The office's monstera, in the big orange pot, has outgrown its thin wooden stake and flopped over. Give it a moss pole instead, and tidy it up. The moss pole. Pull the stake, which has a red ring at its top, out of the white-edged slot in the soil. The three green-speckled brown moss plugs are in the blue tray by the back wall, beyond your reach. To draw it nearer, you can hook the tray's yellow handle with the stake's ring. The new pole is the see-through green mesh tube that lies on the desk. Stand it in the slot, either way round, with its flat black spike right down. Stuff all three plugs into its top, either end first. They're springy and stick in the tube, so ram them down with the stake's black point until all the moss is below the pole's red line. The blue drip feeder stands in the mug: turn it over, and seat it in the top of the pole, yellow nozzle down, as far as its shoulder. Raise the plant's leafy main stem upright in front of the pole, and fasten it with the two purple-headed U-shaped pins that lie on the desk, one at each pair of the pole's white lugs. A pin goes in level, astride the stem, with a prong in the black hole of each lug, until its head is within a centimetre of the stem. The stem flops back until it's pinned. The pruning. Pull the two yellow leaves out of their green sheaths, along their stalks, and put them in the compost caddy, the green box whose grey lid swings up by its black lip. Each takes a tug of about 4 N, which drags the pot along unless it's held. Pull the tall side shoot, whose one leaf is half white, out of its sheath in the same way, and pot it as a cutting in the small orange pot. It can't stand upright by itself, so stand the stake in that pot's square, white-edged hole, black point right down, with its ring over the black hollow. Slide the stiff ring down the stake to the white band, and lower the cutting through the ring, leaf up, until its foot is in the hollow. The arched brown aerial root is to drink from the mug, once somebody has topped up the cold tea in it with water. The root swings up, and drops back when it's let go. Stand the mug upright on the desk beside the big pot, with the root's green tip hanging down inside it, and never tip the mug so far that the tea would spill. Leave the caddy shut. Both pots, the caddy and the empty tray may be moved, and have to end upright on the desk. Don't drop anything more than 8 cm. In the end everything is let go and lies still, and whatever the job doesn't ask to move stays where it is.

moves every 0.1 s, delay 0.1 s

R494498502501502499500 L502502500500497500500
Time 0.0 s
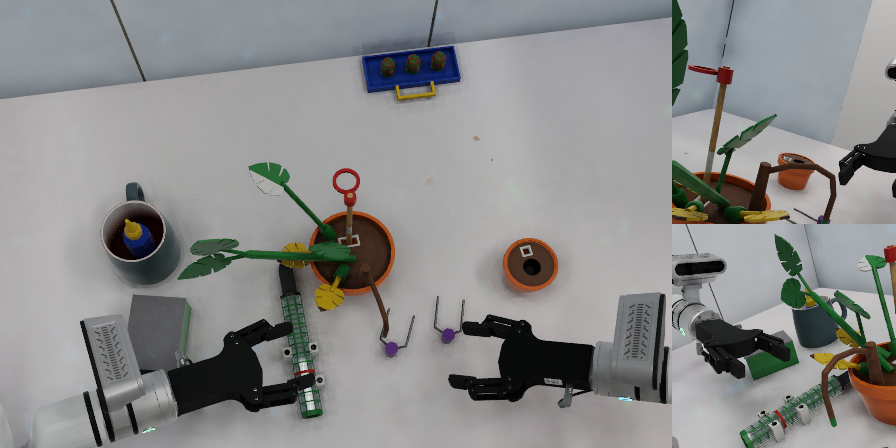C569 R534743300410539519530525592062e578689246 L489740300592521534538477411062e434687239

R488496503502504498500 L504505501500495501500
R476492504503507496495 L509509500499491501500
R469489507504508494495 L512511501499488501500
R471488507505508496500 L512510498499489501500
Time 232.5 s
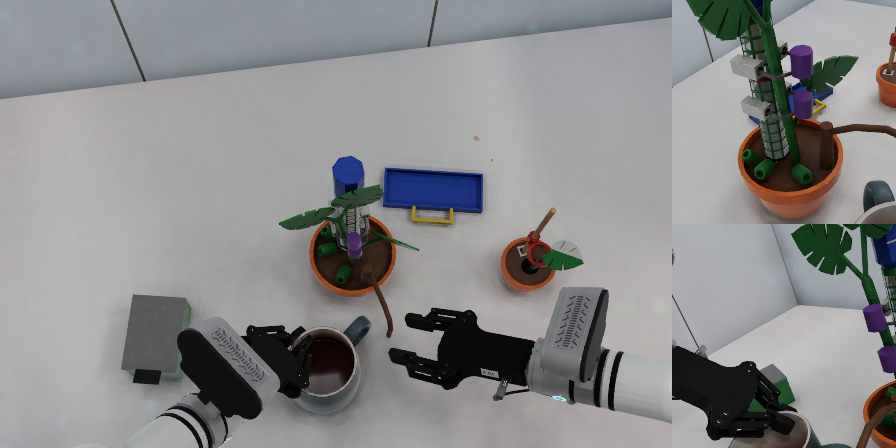C569 R517737304412539529541530586043e609673242 L490744306548565559571510430007e406673233

hold
R496501501
R493502502
R486505504499500501500
R481506506
R481502505
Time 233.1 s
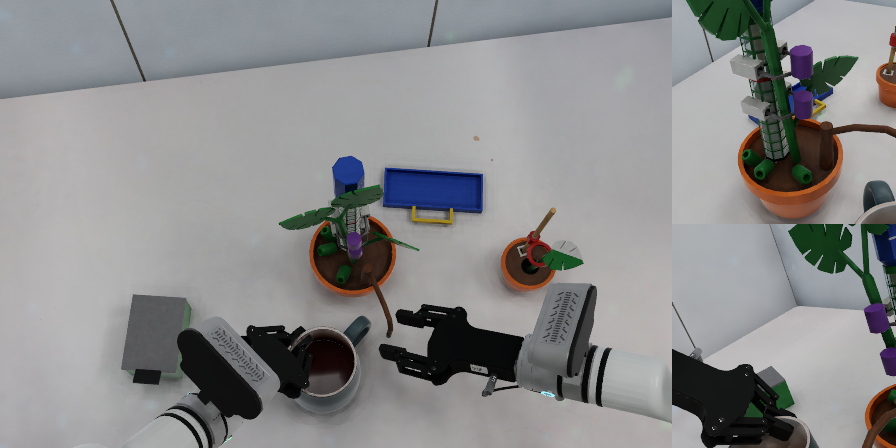C569 R512738306412538529542531585043e607674244 L490744306548565559571510430007e406673233

R484498504500500501500
R492493505
R497488505
R502488508
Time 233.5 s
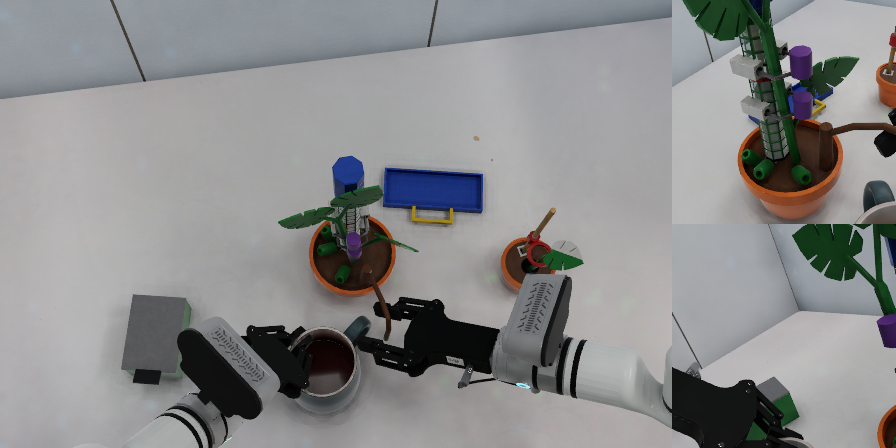C569 R508736308412537529541532585043e606675246 L490744306548565559571510430007e406673233

R504489510
R504492510
R503496508
R503499505
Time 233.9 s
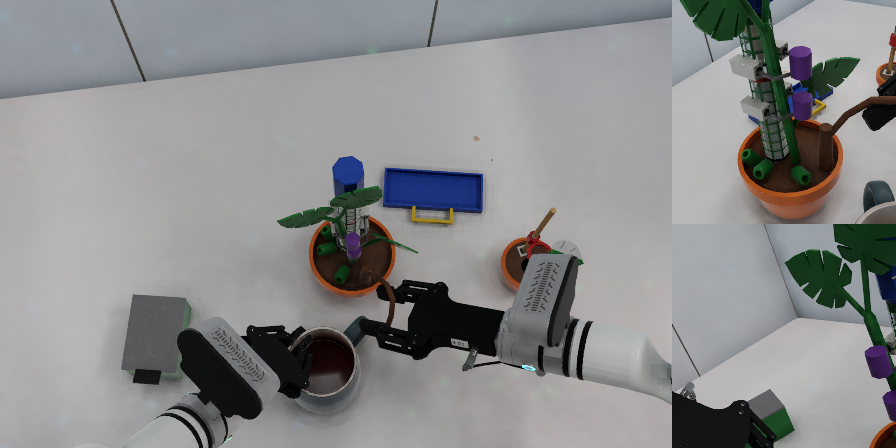C569 R509732311412537529541532585043e607673249 L490744306548565559571510430007e406673233

R503498505
R502498504
R502499504
R503500504
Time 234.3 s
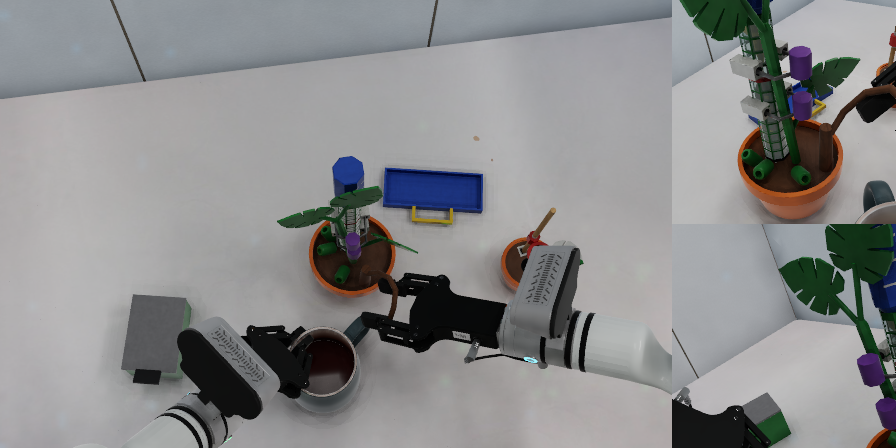C569 R510732313412537529541532586043e607673250 L490744306548565559571510430007e406673233

R502500503
hold
hold
hold
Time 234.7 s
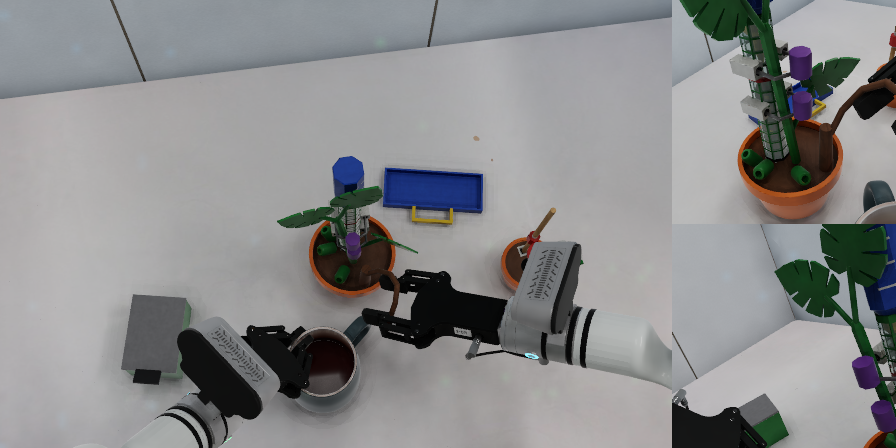C569 R510732313412537529541532585043e607672251 L490744306548565559571510430007e406673233

hold
L504500502
L508500504
L516500508
L522500512501500499493
L526498514
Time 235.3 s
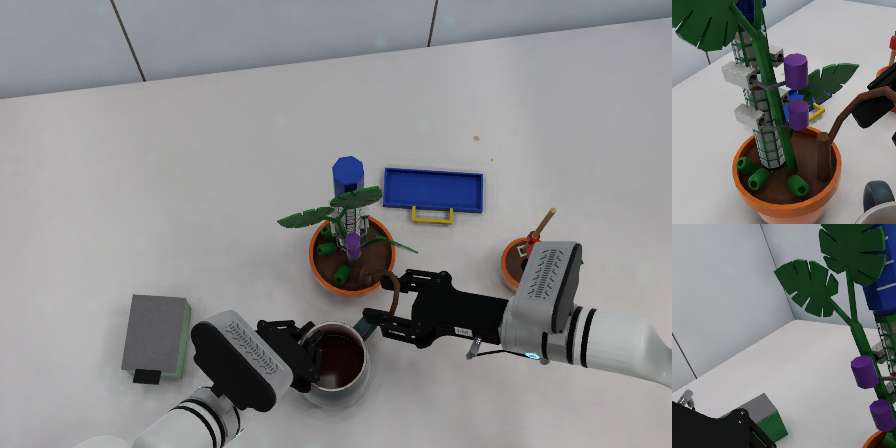C569 R510732313412537529541531585043e607672251 L496744309548565559571510430007e409675236

L524498512
L517498508
L513500506
L511502507
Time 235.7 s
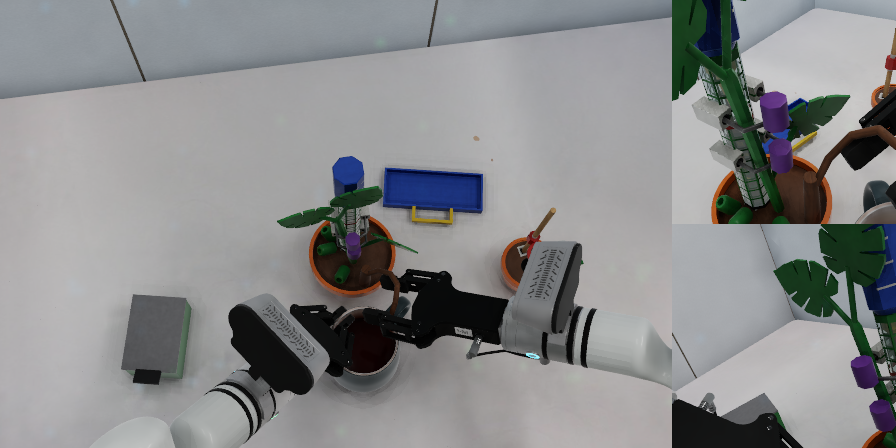C569 R510732313412537529541531585043e607672251 L503744312549564559571510430007e415678241

L511501507
L507500504
L504502503
L502505502
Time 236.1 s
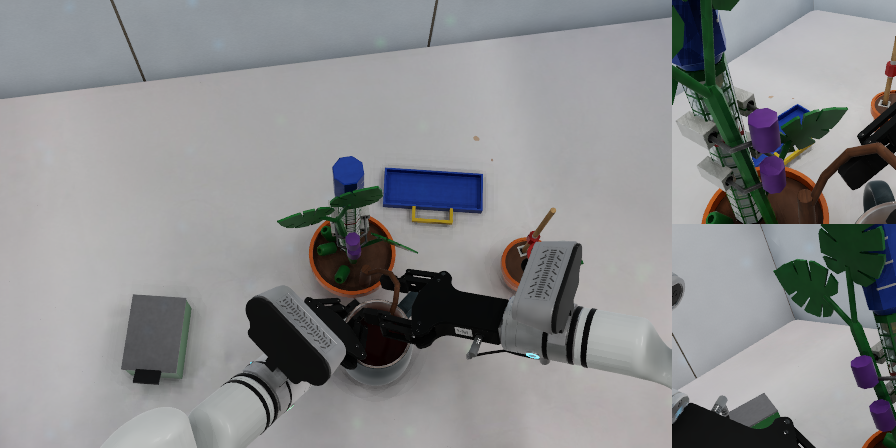C569 R510732313412537529541531585043e607672251 L506744314549564559571510430007e418679243

L504505503
L503505502
L501505501
L500504501
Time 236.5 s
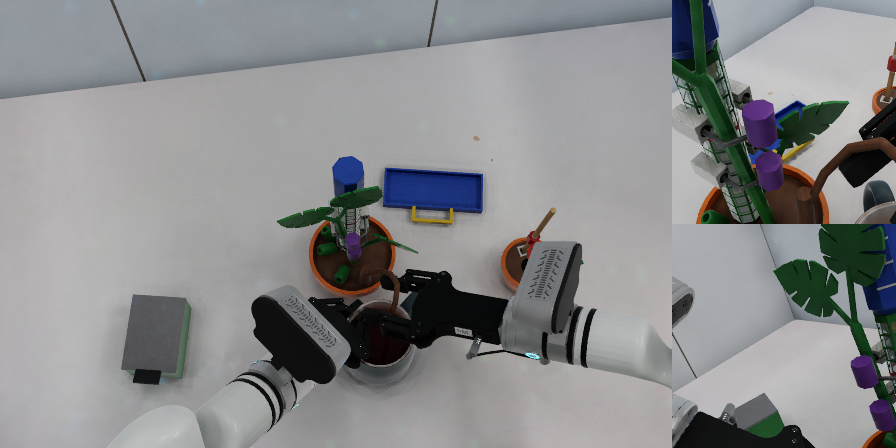C569 R510732313412537529541531585043e607672251 L507746315549564559571510430007e419680243

L500504500
L501503500
hold
L499502500
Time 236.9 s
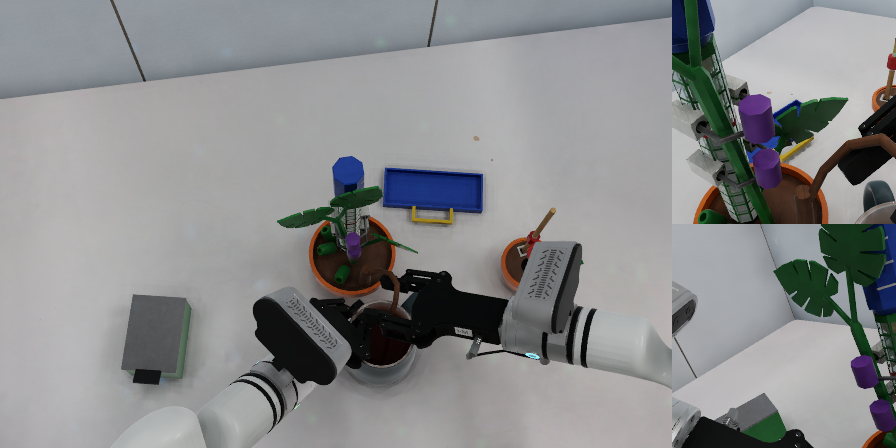C569 R510732313412537529541531585043e607672251 L507747315549564559571510430007e420680242

L498502500
L498502500
L498502500
L498502500
L498501500
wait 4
L499501500500500500514
hold
hold
L501499500500500500492
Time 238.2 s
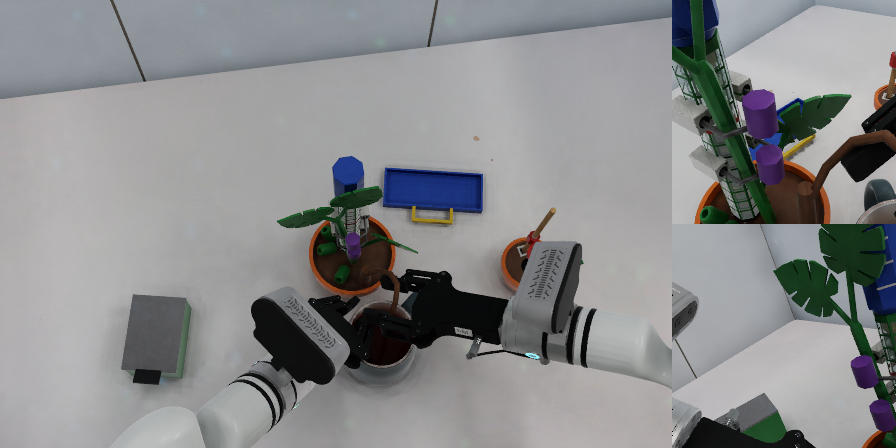C569 R510732313412537529541531585043e607672251 L507748315549564559571510430019e420680242

L501499500500500500490
L501499500500500500493
hold
hold
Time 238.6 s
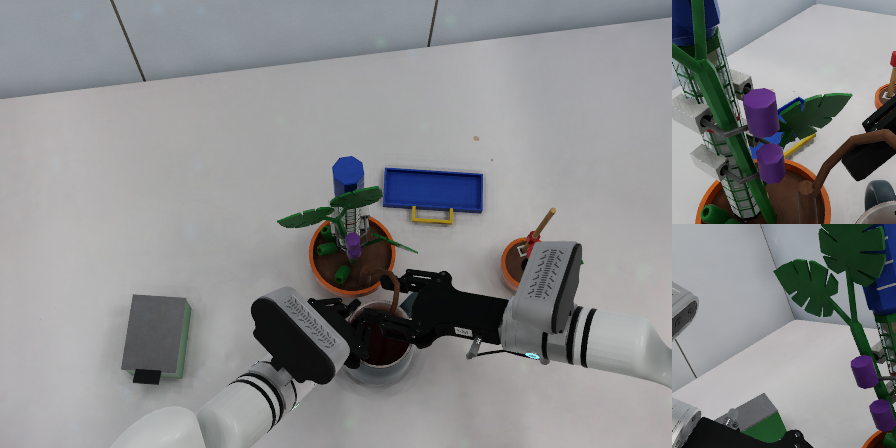C569 R510732313412537529541531585043e607672251 L506748315549564559571510431010e420680242

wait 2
L501500500500500500509
L501500500500500500509
L500500500500500500506
hold
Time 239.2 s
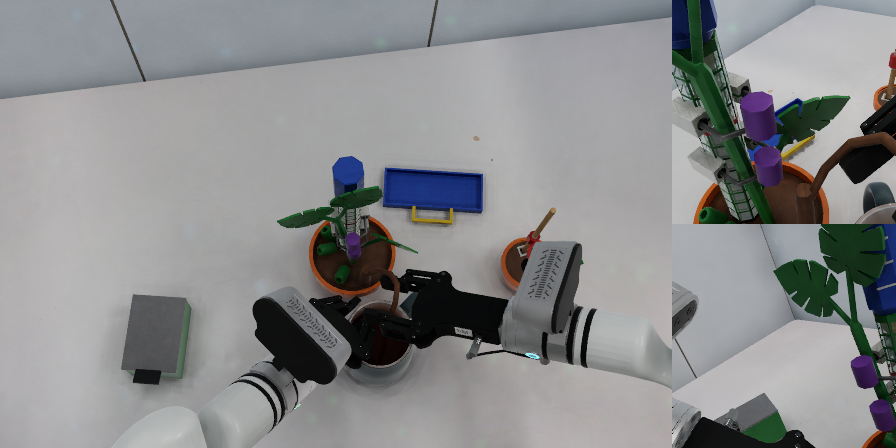C569 R510732313412537529541531585043e607672251 L507747315549564559571510430018e420680242

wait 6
L499496498
L497492496
L492485492
L488480488
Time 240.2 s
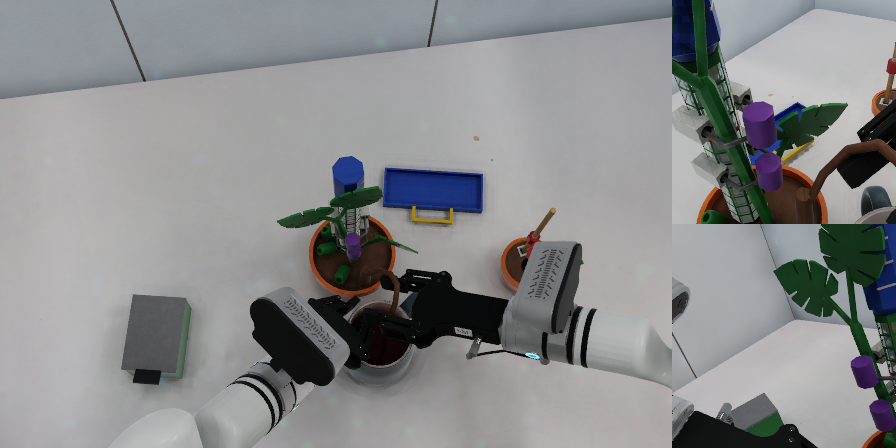C569 R510732313412537529541531585043e607672250 L506744313549564559571510430018e417678241

R500501498 L480478486500500500509
R499501497 L475480484500500501509
R499501496 L477487488500500501506
R498501494501499500500 L477488487500500501521
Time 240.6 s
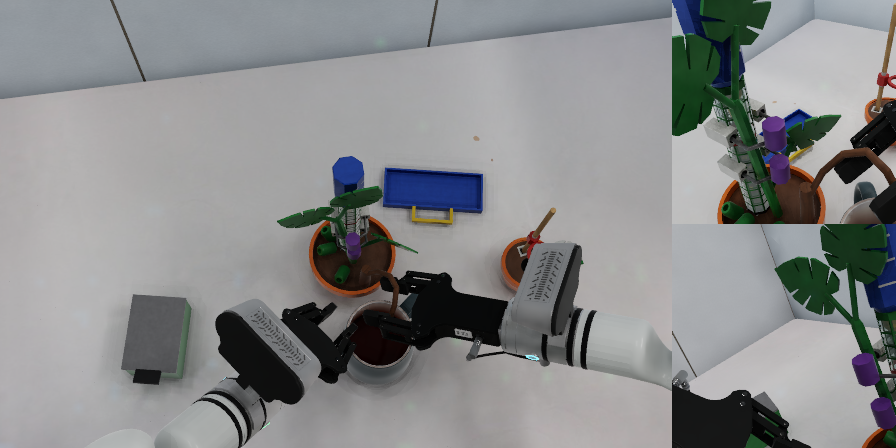C569 R510732313412538529541531585043e607673250 L499735308549563560571510430026e408674238

R497502491 L473485485499500501520
R496502491 L476488487499499501513
R496505490 L480492492500499501511
R495508489 L485492492500500500510
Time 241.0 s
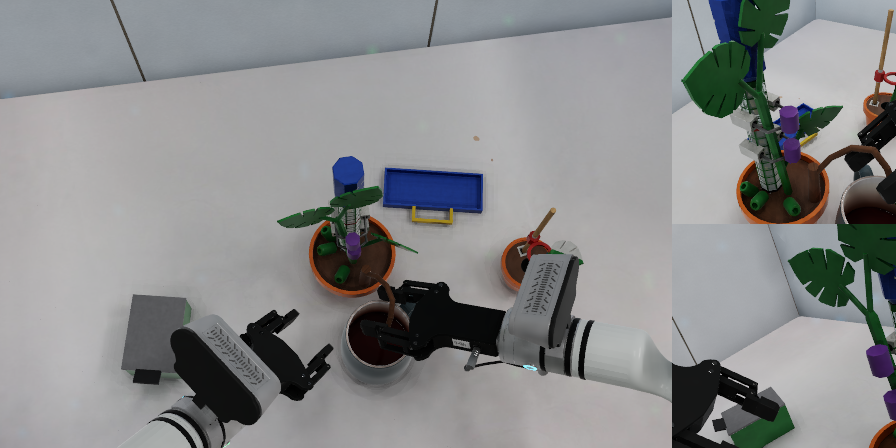C569 R509733310412538528541530586043e607673248 L491730303549564559571510430049e401668234

R495509489 L491495496500500500506
R497508492 L496499499
R502506493
R505503493
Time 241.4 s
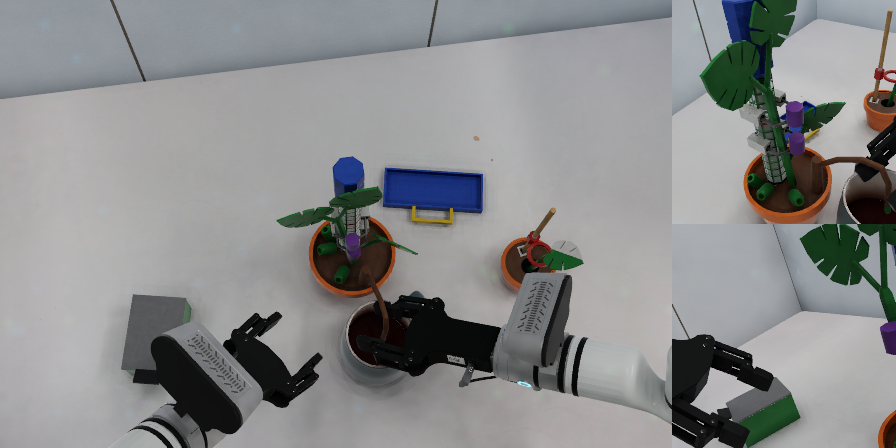C569 R509737306412538528541530586043e607675245 L488729302549564559571510430055e399666232

R512498494
R518494493
R526488492
R528486491
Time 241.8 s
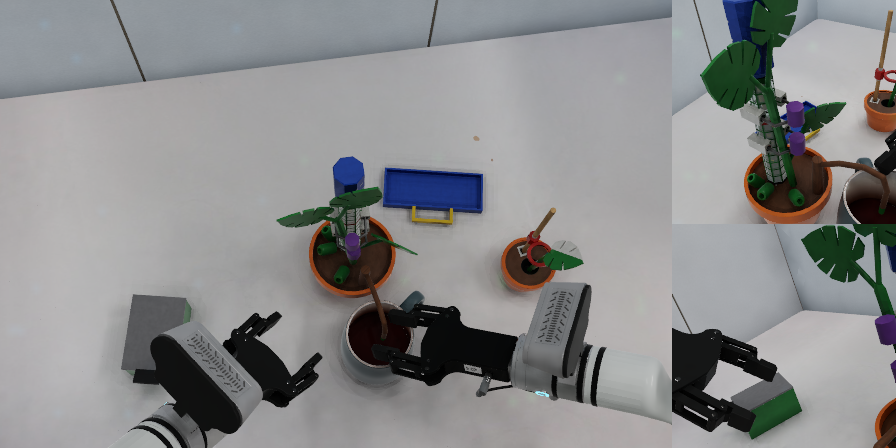C569 R514735304412537528540531586043e609673242 L488729302549564559571510430055e399666232

R522490494
R517491494500500500510
R516490494500500501510
R516491495500500500506
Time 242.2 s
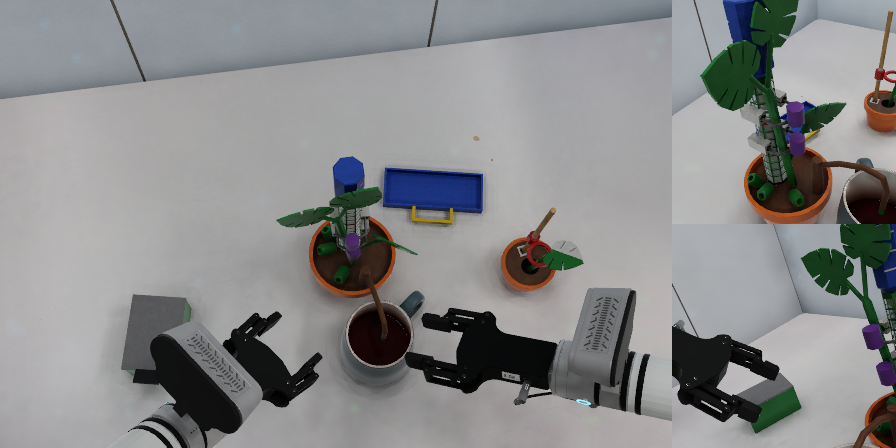C569 R523730301411537528540530586052e614668238 L488729302549564559571510430055e399666232

R512493496
R509494497
R508496497
R506496498
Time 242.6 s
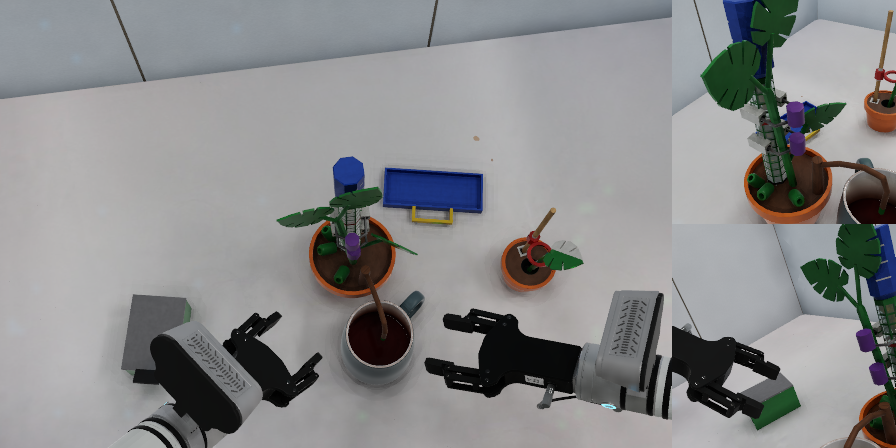C569 R527728300412537528540530586052e617666236 L488729302549564559571510430055e399666232

R505496498
R505496498
R505496498
R504496499
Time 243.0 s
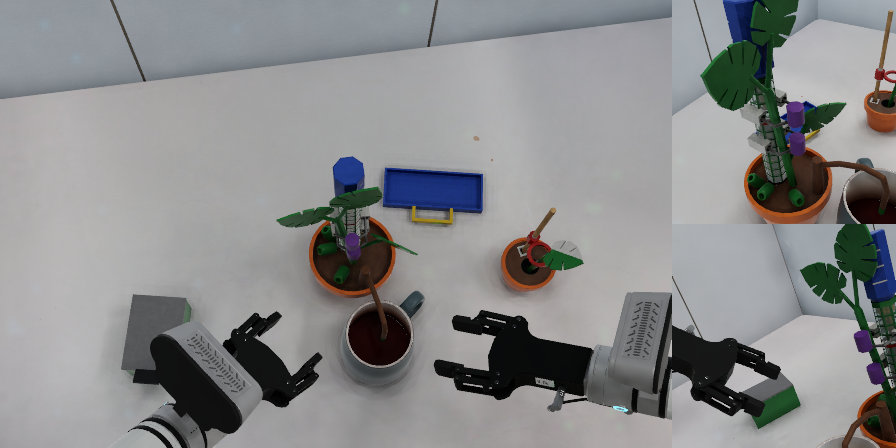C569 R529726299412537528540530586052e618664235 L488729302549564559571510430055e399666232

R504497499
R502498499
hold
hold
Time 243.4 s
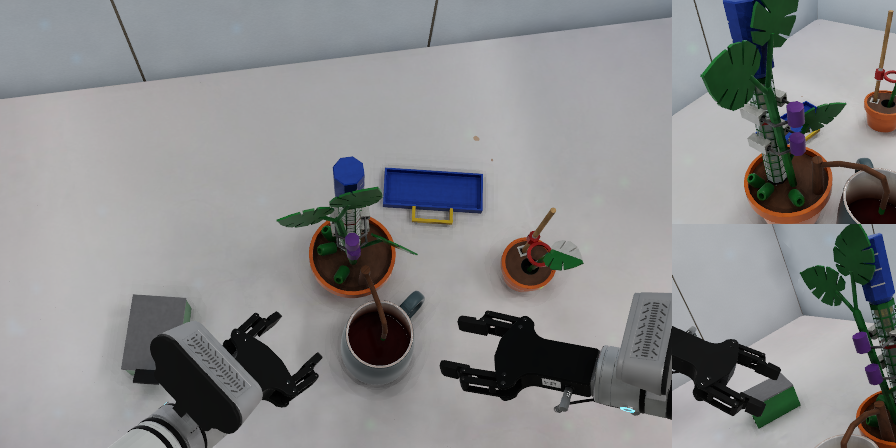C569 R529726299412537528540530586052e618664235 L488729302549564559571510430055e399666232

hold
hold
hold
hold
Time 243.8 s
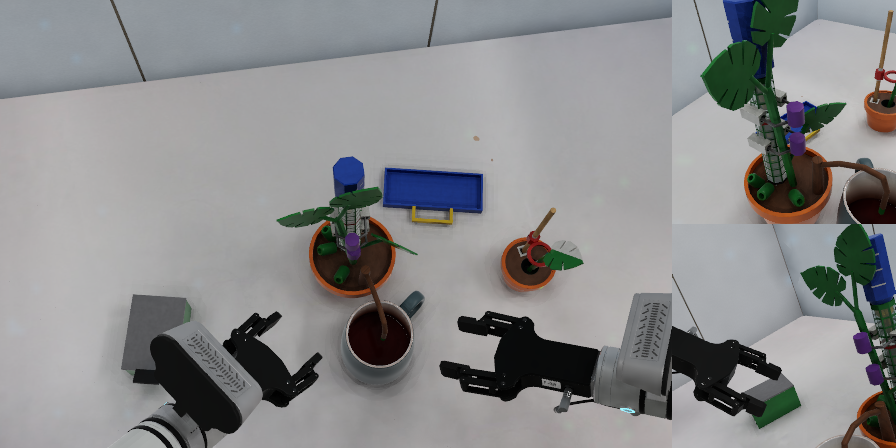C569 R529726299412537528540530586052e618664235 L488729302549564559571510430055e399666232

hold
hold
hold
hold
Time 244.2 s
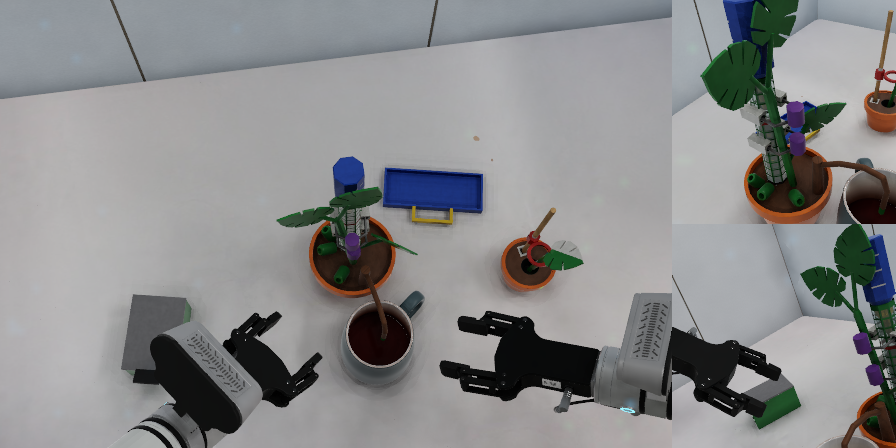C569 R529725299412537528540530586052e618664235 L488729302549564559571510430055e399666232

hold
hold
hold
hold
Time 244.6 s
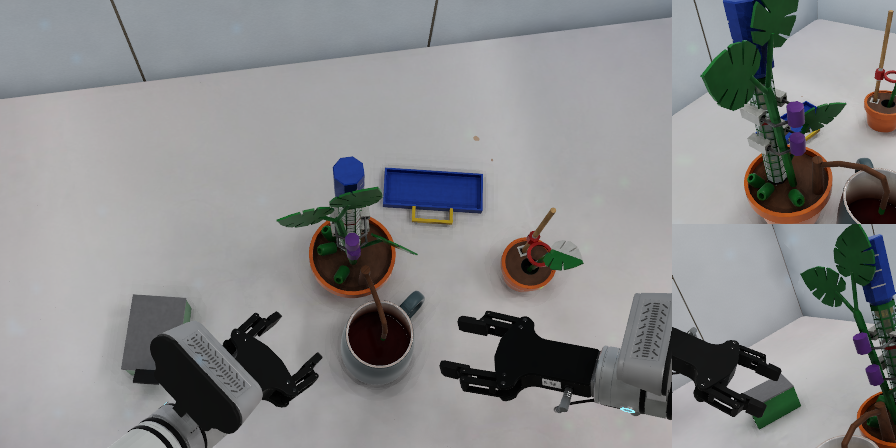C569 R529725299412537528540530586053e618664235 L488729302549564559571510430055e399666232

done
